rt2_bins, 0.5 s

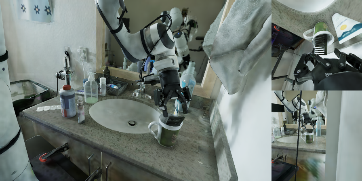R 422 -292 139, -35 -47 -81, 78 -63 3, 84. Camera -48 -370 409, 81 45 -39, 52 -85 10

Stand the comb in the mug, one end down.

0 139 142 173 128 128 128 12
